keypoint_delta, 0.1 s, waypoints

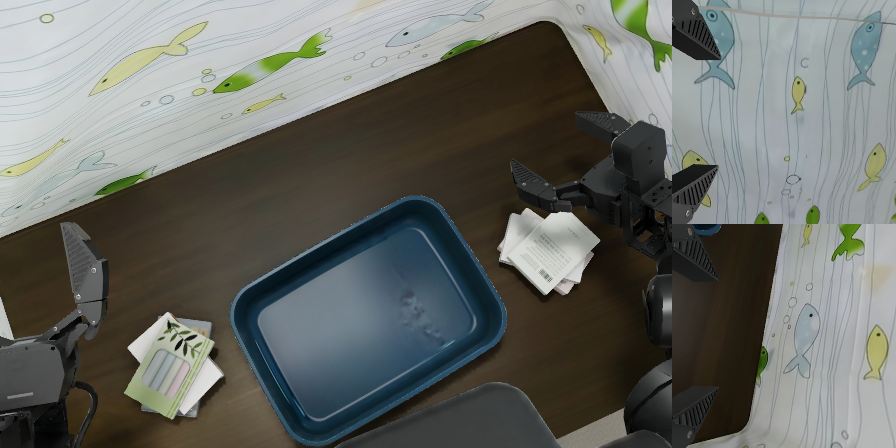R 275 890 347, -48 58 66, 80 -1 59, 108. L -305 610 164, -14 -29 95, 99 5 16, 108. Camera 1032, 0 97 24, 100 0 0

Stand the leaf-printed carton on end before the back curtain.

L505515510501499501501499501
